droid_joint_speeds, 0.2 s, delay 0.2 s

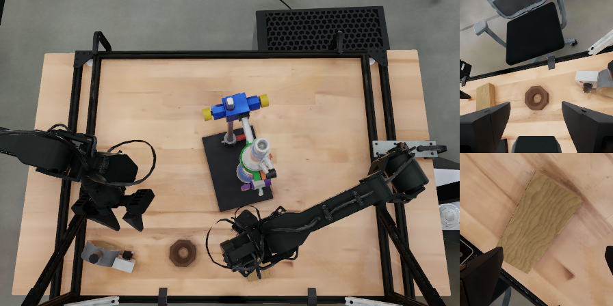R joints 27 122 101 -61 -9 72, -215 -75 102, -17 4 -98, 70 -70 -15, 79. L joints -14 65 56 -49 36 -105, -169 225 232, -68 -28 -68, 1 92 -38, 56. Camera -160 -3 949, 21 1 -98, 0 -100 -1

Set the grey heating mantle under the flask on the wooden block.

[-0.08, 0.20, 0.09, -0.03, -0.14, 0.34, 0.00, -0.08, 0.10, 0.00, -0.14, 0.09, 0.06, 0.28]
